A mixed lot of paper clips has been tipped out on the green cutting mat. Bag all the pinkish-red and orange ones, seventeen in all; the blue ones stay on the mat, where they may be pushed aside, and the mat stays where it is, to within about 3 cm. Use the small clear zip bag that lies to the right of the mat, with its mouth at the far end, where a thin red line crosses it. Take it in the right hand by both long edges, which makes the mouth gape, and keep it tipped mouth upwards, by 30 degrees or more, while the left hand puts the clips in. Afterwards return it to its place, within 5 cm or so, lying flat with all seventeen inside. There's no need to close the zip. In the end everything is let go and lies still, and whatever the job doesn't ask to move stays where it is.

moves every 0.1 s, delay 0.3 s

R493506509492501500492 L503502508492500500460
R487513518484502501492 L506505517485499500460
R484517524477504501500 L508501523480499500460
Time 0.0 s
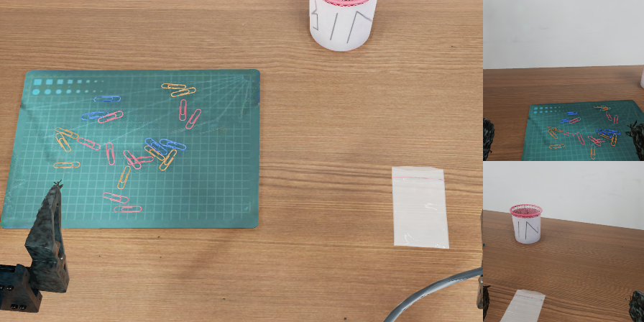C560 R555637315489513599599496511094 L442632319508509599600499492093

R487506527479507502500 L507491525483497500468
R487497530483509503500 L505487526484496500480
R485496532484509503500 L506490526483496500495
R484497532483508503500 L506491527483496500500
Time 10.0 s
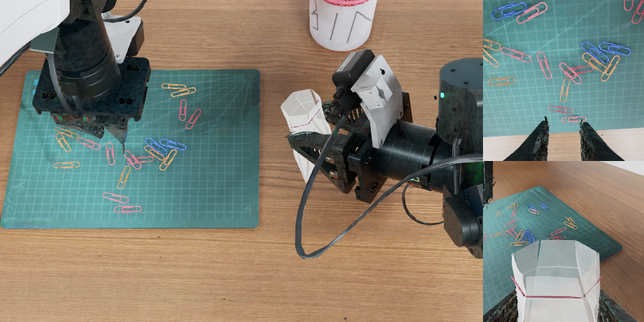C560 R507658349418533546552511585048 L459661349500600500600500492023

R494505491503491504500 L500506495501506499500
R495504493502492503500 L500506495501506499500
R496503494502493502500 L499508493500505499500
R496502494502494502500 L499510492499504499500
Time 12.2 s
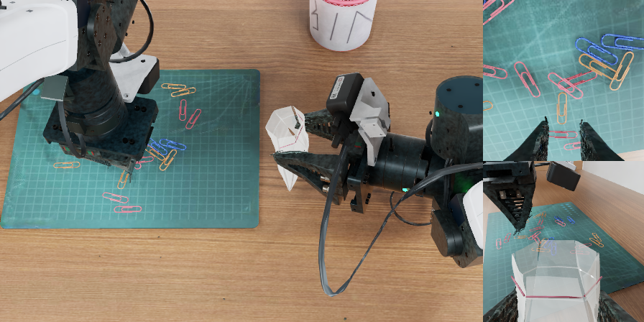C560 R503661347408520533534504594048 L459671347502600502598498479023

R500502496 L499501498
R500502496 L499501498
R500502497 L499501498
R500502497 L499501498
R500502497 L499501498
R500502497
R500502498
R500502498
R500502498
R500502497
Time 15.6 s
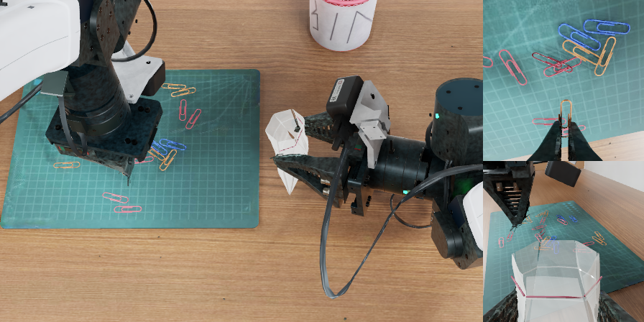C560 R503662346407520532534504594048 L463668345505600498597494476007

L556437511506503482500
L558443509505503481500
L556460507504503483500
L549477505502503485500
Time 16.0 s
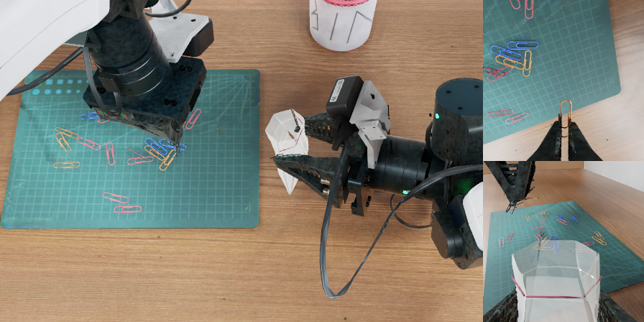C560 R503662346407520532534504594048 L478652346519598497593481470007

L541489503499502488500
L530491505500501491500
L524493507501500494500
L521495508501499496500
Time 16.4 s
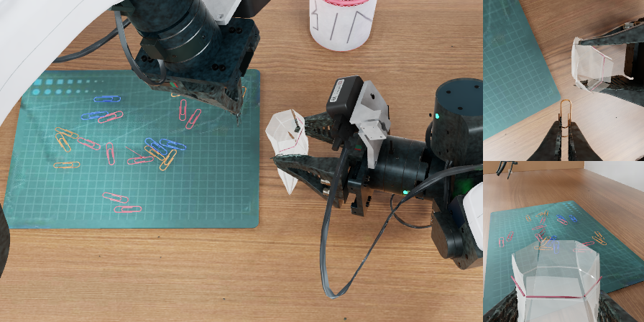C560 R503662346407520532534504594048 L493642345533594497588468465007

L519498508501499498500
L517499507501499498500
L515497507501498499500
L514495508
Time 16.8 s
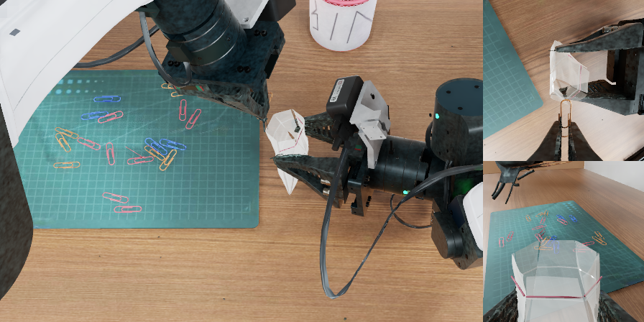C560 R503662346407520532534504594048 L499644345536593493586464465007

L514495508502499499500
L513496508501499499500
L511496508
L509494506
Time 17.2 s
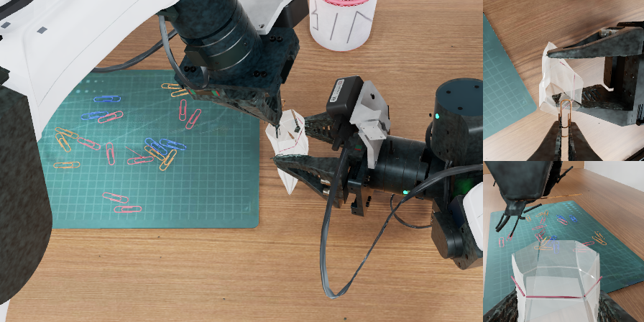C560 R503662346407520532534504594048 L502646345535593491587464466007

L507492505502499499500
L507490506503499499500
L507491506503499499500
L506492506503499499500
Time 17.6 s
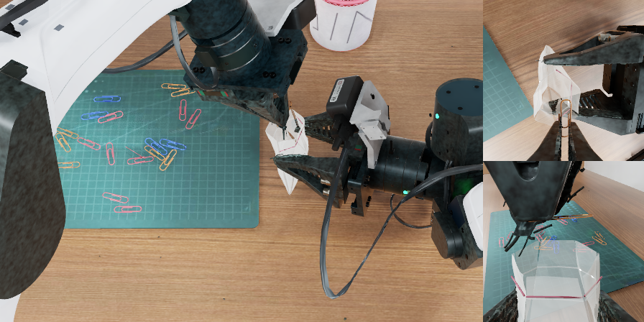C560 R503662346407520532534504594048 L503647345535593490587464467007

L506492506503499499500
L506492506503499499500
L506492506503499499500
L506492506503499499500
L506492506503499499500
L504494505
L502497503
